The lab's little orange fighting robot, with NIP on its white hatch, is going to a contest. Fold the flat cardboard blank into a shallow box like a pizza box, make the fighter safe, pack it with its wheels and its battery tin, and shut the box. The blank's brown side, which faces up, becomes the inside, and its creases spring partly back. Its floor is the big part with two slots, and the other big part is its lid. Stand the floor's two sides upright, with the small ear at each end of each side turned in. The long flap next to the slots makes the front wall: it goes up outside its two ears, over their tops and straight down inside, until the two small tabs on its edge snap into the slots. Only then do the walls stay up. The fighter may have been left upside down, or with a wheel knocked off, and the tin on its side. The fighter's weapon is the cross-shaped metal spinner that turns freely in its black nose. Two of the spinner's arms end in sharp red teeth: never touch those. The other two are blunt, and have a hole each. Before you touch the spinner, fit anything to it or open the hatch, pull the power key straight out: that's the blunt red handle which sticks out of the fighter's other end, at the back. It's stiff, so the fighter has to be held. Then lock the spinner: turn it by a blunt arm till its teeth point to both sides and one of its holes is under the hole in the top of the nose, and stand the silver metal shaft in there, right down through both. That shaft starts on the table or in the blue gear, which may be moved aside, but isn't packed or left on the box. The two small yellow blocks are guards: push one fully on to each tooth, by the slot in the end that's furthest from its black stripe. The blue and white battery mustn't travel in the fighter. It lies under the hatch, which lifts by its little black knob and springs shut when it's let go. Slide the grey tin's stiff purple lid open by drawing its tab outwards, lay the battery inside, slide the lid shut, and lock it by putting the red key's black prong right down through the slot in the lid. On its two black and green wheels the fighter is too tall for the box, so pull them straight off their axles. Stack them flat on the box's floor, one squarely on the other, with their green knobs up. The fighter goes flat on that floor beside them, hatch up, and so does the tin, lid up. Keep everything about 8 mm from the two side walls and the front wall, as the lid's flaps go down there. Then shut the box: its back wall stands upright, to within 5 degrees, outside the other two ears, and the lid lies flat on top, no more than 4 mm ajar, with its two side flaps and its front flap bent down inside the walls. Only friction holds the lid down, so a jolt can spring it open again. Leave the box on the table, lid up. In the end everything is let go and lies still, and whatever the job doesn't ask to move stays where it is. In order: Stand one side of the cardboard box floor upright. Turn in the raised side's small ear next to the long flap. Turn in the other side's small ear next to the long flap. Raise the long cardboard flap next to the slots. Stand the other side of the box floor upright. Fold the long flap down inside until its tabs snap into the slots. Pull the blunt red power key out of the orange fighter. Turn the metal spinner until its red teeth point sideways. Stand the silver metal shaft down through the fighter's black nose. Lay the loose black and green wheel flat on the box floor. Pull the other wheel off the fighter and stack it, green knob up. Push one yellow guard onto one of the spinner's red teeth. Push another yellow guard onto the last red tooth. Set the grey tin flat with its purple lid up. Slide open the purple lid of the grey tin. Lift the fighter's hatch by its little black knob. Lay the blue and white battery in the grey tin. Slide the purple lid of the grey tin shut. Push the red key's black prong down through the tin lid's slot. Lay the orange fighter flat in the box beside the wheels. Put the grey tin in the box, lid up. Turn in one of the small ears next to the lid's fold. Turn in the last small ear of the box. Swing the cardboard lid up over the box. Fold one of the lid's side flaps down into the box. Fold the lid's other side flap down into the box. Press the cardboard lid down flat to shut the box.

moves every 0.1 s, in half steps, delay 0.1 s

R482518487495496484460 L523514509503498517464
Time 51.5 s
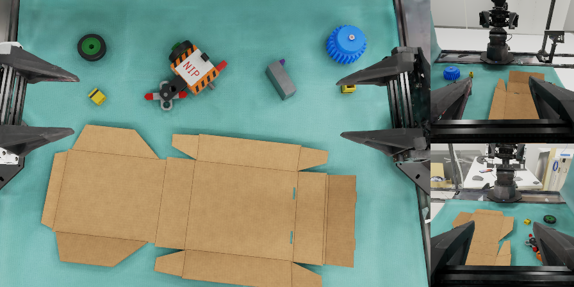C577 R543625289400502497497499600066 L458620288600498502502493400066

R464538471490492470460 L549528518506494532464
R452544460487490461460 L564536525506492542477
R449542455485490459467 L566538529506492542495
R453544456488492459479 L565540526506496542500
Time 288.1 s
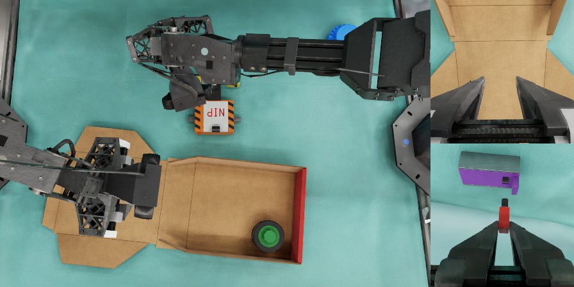C577 R480677345486583554404503471011 L467675264531595498492501400036

hold
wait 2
R502514501500504500490
R502524501500508500490
R503530502501510498490
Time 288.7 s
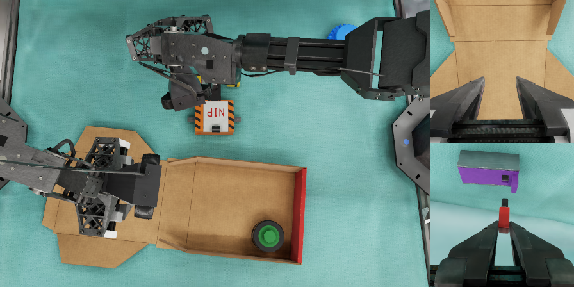C577 R480677346486583555404502473011 L467675264531595498492501400036

R503536502500510497490
R504544501499508494490
R504546501499506494490
R503546500499504494490
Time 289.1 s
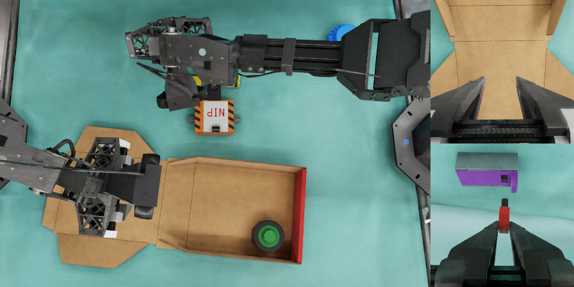C577 R480678346488582556402500478011 L467675264531595498492501400036

R502546497
R504542498
R504536498
R504532498
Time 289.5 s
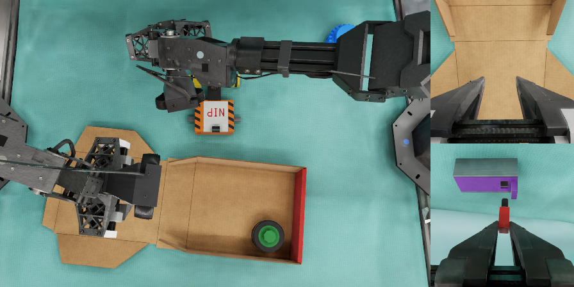C577 R480680347489582556402500480011 L467675264531595498492501400036

R507532498499500494490
R507532498499500494490
R507526498
R505520496
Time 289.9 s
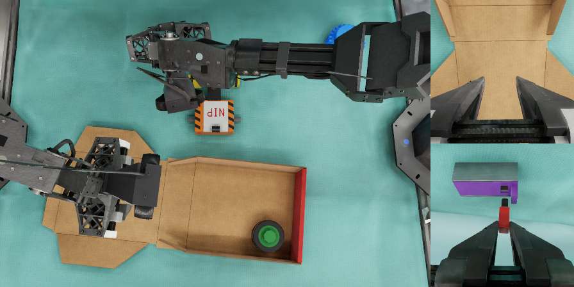C577 R480682347489582556402501480011 L467675264531595498492501400036

R502510497
R501504498
hold
hold
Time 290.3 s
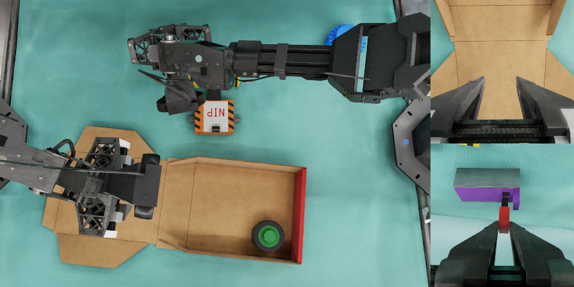C577 R480684346490582556402502480011 L467675264531595498492501400036

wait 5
R501500498
R500500497
R501502496501498498490
hold
R500502497
R501504498
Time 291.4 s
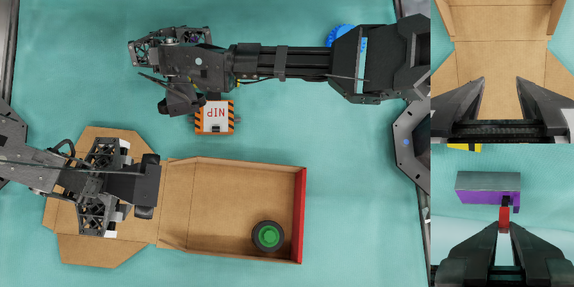C577 R480685346490582556402503479011 L467675264531595498492501400036

R500508500
R500508500
R500512500
R502512501
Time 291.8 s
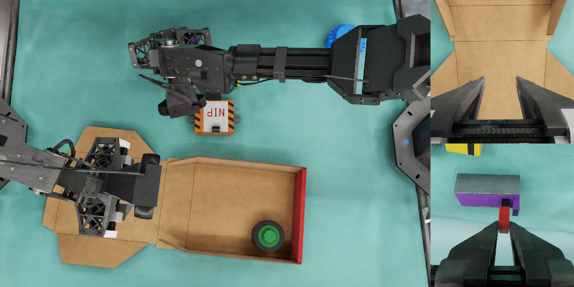C577 R480686345490582556402503479011 L467675264531595498492501400036

R502516501
R502514501
R502510501
R499506502
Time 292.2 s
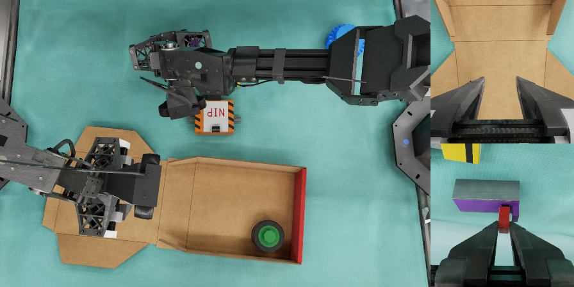C577 R480688345490582556402503479011 L467675264531595498492501400036

R500502503
hold
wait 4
R499500502499500502514
R499500502499500502507
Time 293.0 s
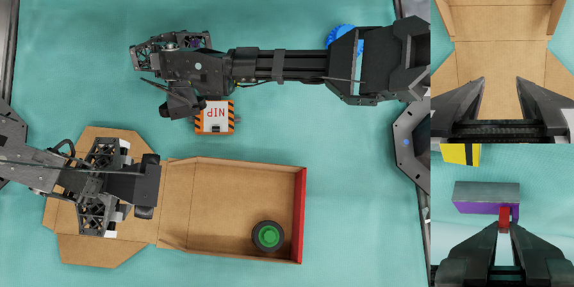C577 R480688345490582556402503479012 L467675264531595498492501400036

R500500500
hold
hold
hold
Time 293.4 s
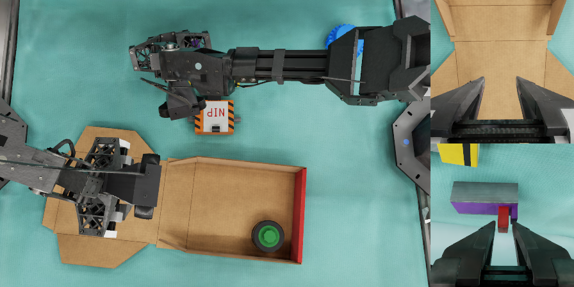C577 R480688345490582556402502478018 L467675264531595498492501400036

hold
R507466488498502499500
R514432478496502499500
R530434460480506500500
R538442446467510501500
R547466440460512500500
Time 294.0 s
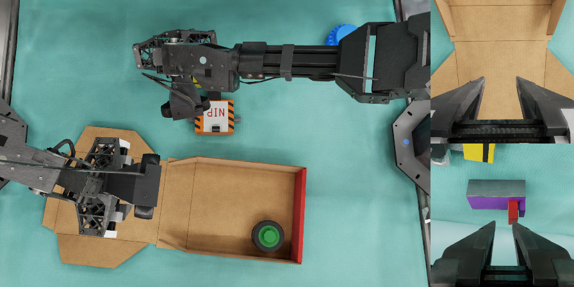C577 R484683341494587549402503482018 L467675264531595498492501400036

R551480441457514501500
R548482451459514502500
R546484462460516500500
R528482479473510503500
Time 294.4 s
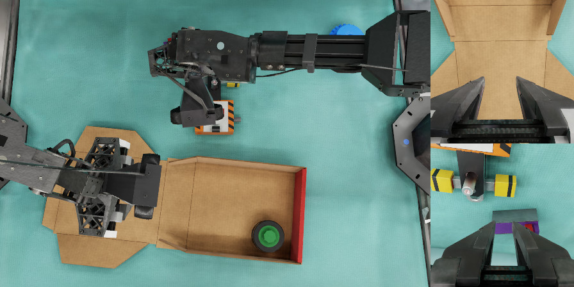C577 R493683330499596526400502490018 L467675264531595498492501400036

R524484481479508502500
R521484478483506503500
R521486478483506503500
R515484486488504503500
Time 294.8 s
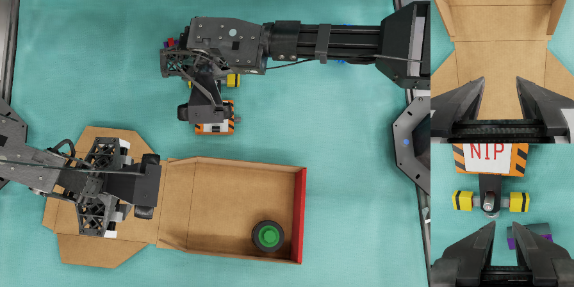C577 R499683325501599513400502496018 L467675264531595498492501400036

R512484491489502504500
R510484493490502503500
R510486493490504503500
R512488491489504502500
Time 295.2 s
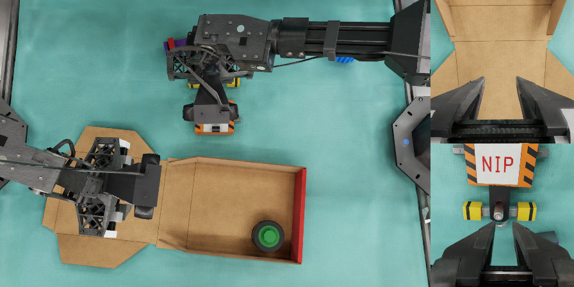C577 R502683323502600507400502498018 L467675264531595498492501400036

R509486492489504502500
R509486492490504503500
R505486496495502504500
R500486500
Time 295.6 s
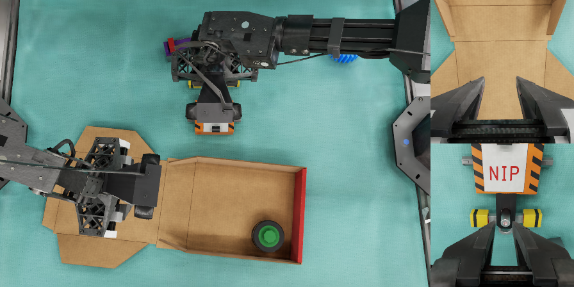C577 R504683321503600501400503500018 L467675264531595498492501400036

R498486503
R498486503
R496486502
R496488505
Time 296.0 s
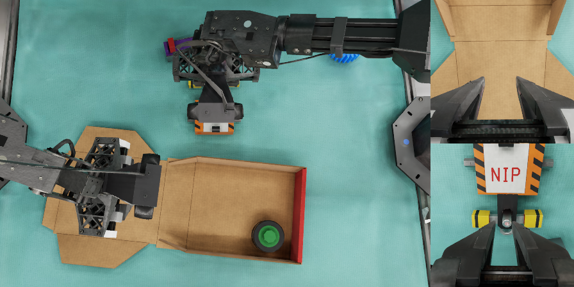C577 R504682320502600501400502500018 L467675264531595498492501400036

R498494503
R499496502
R497496500
hold
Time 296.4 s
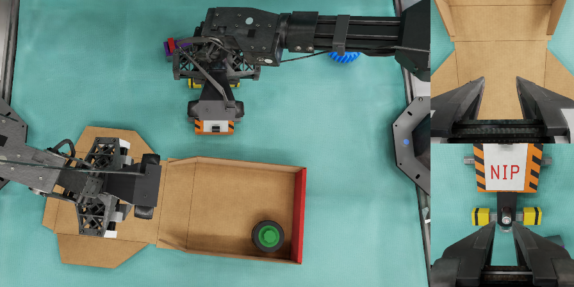C577 R504682321502600500400502500018 L467675264531595498492501400036

hold
hold
R496524495499500502526
R496546489499498502526
R500544490498498499515
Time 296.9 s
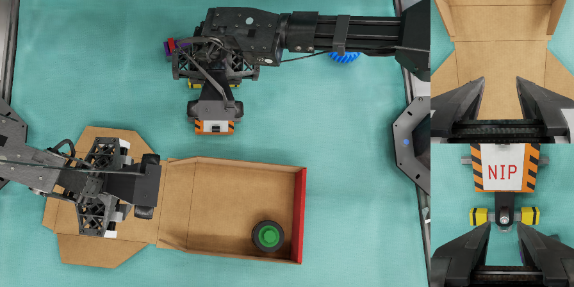C577 R503682321499600501400499500035 L467675264531595498492501400036

R507554490
R509562492498500493500
R509564492499498492500
R509558492500498493500
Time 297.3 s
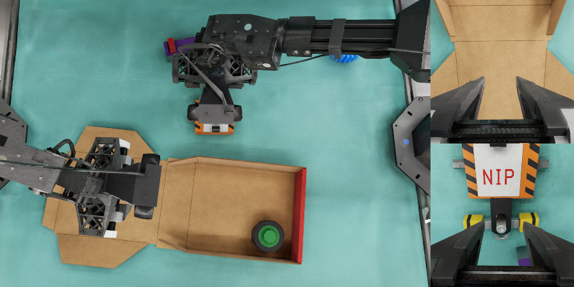C577 R502687321498600500400498500043 L467675264531595498492501400036

R509552492499498494500
R510548490499500494500
R510542490498500493500
R510542490498498493500
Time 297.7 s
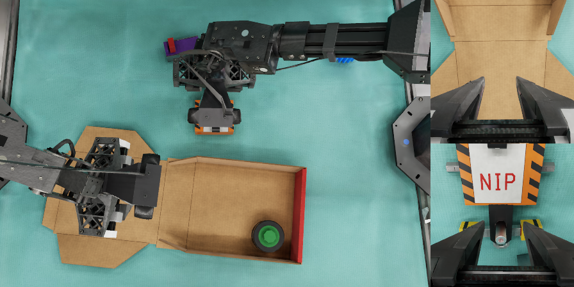C577 R502692321498600501400498500043 L467675264531595498492501400036

R512544491499498492500
R512544491499498492500
R512540491499500492500
R512532491499500494500
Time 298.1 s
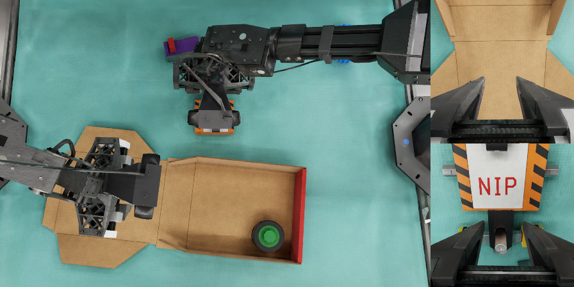C577 R502694321498600500400498500043 L467675264531595498492501400036

R510528493499498494500
R512526491499498494500
R509524492499500494500
R509522492499500494500
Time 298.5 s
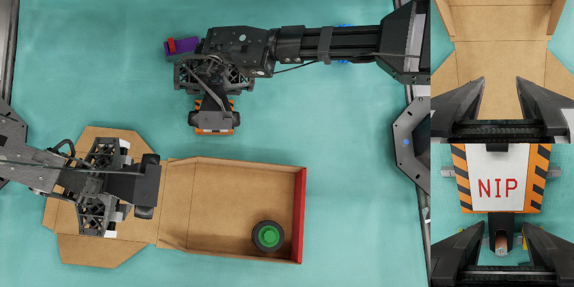C577 R502696321498600500400498500043 L467675264531595498492501400036

R509520492499498494500
R505512494
R504508495
R501504498
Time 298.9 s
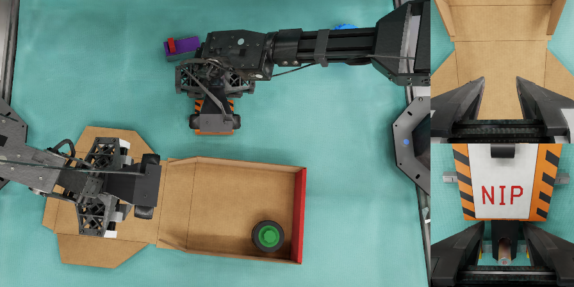C577 R503698320500600500400500500043 L467675264531595498492501400036

hold
hold
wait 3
R501500498500500500460
R501500498500500500460
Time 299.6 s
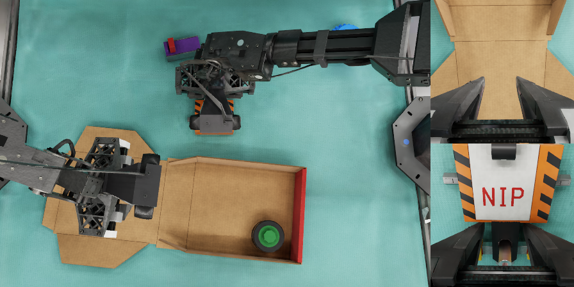C577 R503698320501600500400501499036 L467675264531595498492501400036

R501500498500500500471
R500500500500500500473
R500498500500500500473
R500498500500500500473
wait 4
R500456493
R499410487
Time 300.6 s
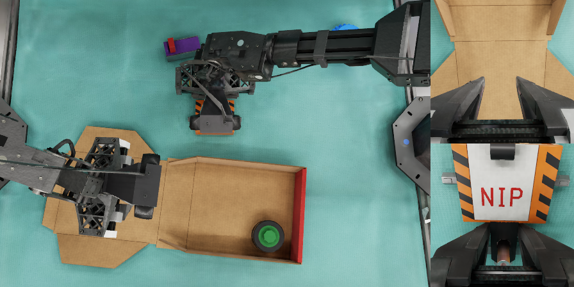C577 R504698320501600500400501499028 L467675264531595498492501400036

R499380457500504503490
R490360433503506510490
R488384419503504510490
R489416417503502510490
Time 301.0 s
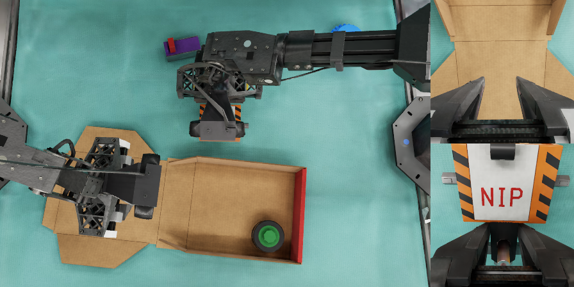C577 R506685311505600499400505502028 L467675264531595498492501400036

R493436422501504508490
R491448451500504510490
R497458450501504508490
R498460439501504508490
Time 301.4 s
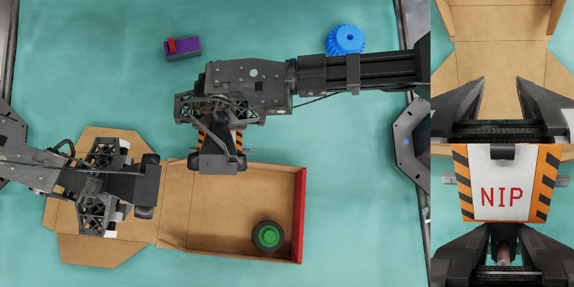C577 R506678298504600500400504503028 L467675264531595498492501400036

R500462426500504507490
R499464437500502507490
R500468436500502507490
R500470433500506507490
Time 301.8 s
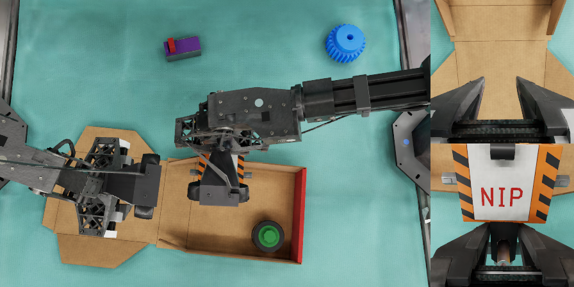C577 R507676287504600501400504505028 L467675264531595498492501400036

R501468428500506507490
R500482426500504507490
R499492434498502509490
R495500449500502507490
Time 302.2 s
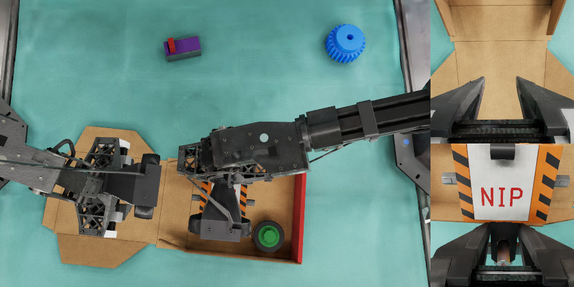C577 R508676275504600501400504508028 L467675264531595498492501400036

R495498469498502506490
R497502478
R496508482
R497510480
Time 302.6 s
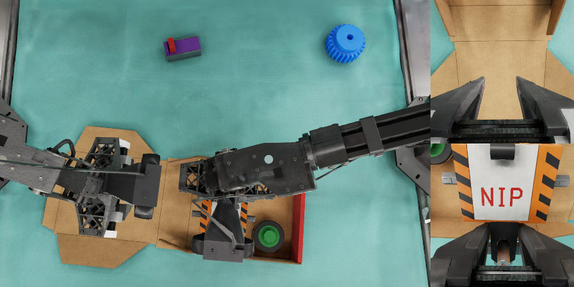C577 R508677269502600501400502508028 L467675264531595498492501400036

R498512479499504502490
R497510480
R497508483
R498508486
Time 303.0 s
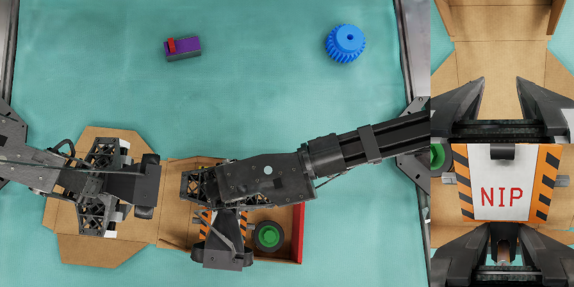C577 R509680266502600501400501509028 L467675264531595498492501400036

R498508486
R496504489
R495500494
R497498498
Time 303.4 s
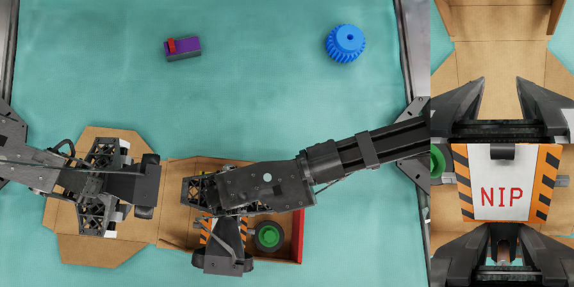C577 R509681264502600501400502509028 L467675264531595498492501400036

R496496499
R496496499
R496496499
R496496499
R497496500
R497496500
R497496500
R497496500
R497496500
R497496500
R497496500
R498496499
R497496500
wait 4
R499522502
R499546502
R502544501
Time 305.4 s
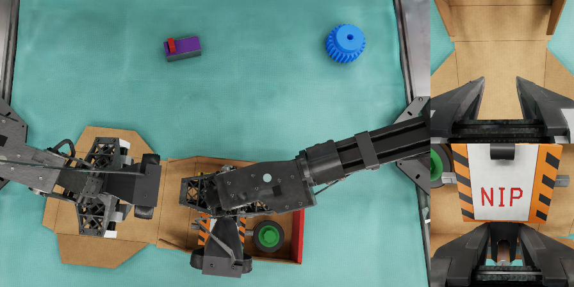C577 R508682263499600500400499510028 L467675264531595498492501400036

R506554505
R509556504
R510558503
R512550504502500494490
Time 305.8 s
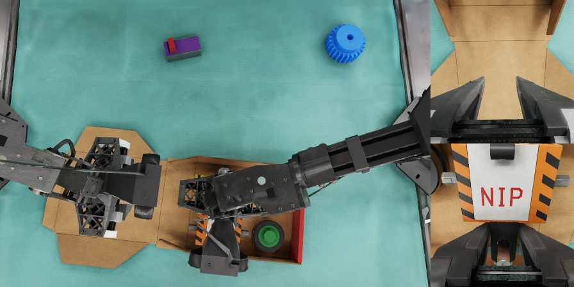C577 R507688263498600500401498510028 L467675264531595498492501400036

R512544504502500494490
R512540504
R514538505
R514534505
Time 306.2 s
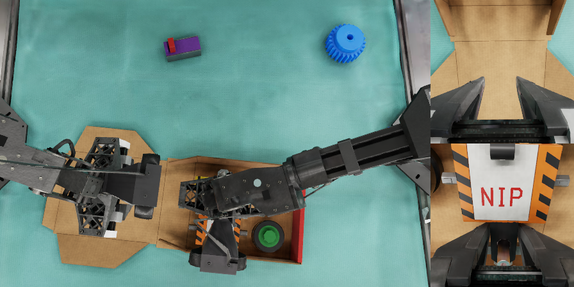C577 R507692263499600500400499510028 L467675264531595498492501400036

R512532504
R512532504
R514534505
R514526505
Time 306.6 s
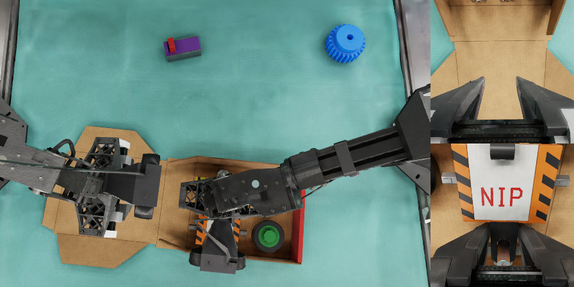C577 R507695263499600500400499510028 L467675264531595498492501400036

R514522505
R512520504
R512520504
R512518504
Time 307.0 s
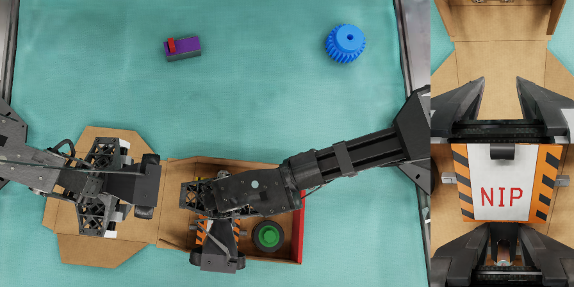C577 R507696263499600500400499510028 L467675264531595498492501400036

R509514504
R505508504
R504506501
R504504501
R504504501
R503504502
R503504502
R503504500
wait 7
R502502501500500500515
R502502501500500500515
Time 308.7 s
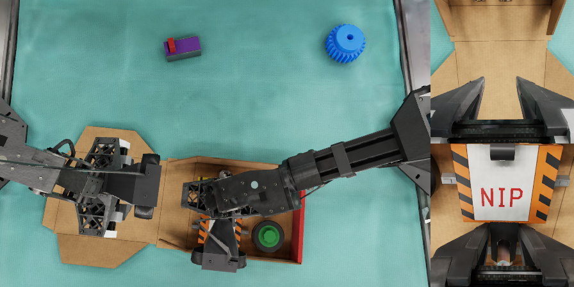C577 R508698263500600501400500510028 L467675264531595498492501400036

R502500501500500500512
R495494496
R494494498
R493494500
R493446500
R496398499
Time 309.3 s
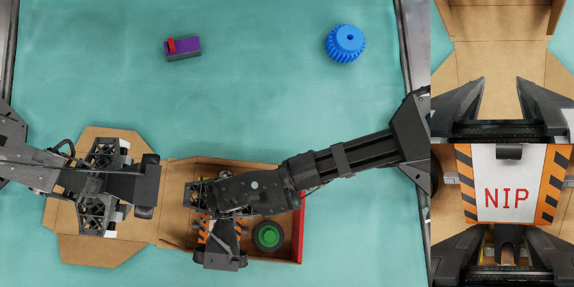C577 R509699264502600501401502510041 L467675264531595498492501400036

R500378517497510508500
R504376535493518512500
R513410559493528512500
R520440574493534512500
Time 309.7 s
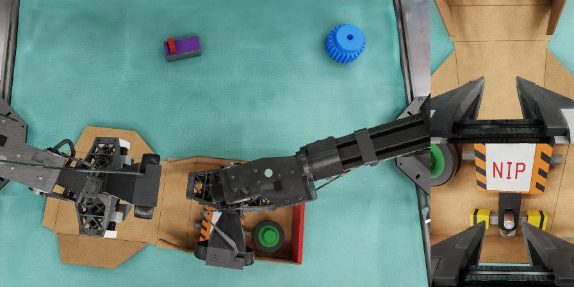C577 R512684267503600501401503516041 L467675264531595498492501400036

R517460567493532512500
R509466569492532511500
R501468573492534511500
R496472566494532511500
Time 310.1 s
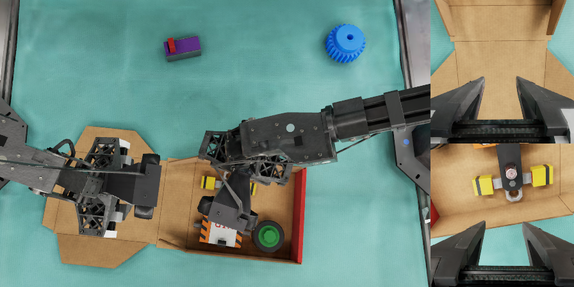C577 R516680280500600497406501534041 L467675264531595498492501400036

R489478569494532511500
R482480571493532512500
R480482567494530511500
R475480574494534511500
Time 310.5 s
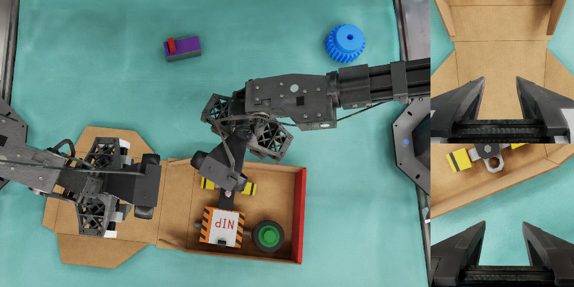C577 R515680292496600495414499551041 L467675264531595498492501400036

R474482575493534512500
R472482569493530512500
R470486575494532511500
R467488578494534511500
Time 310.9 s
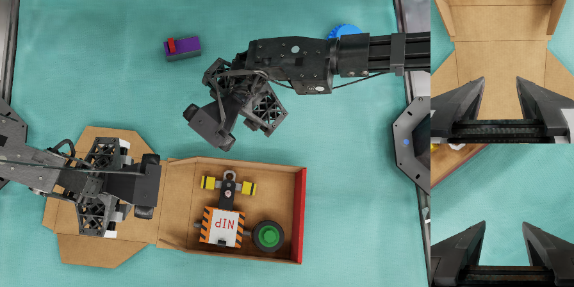C577 R514679304492599493425499566041 L467675264531595498492501400036

R469488572494532511500
R467488575496532512500
R465490578496532512500
R464490575496530509500
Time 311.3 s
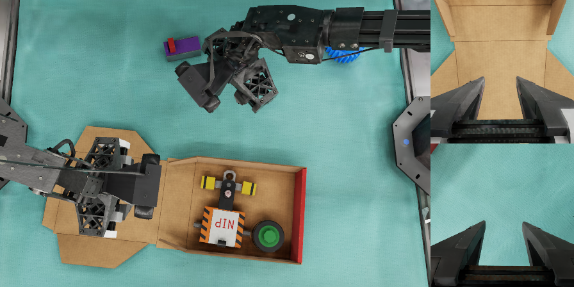C577 R511679314488599492437499578041 L467675264531595498492501400036

R459494576496532509500
R450496575494534511500
R448496571496532509500
R445496568497526510500
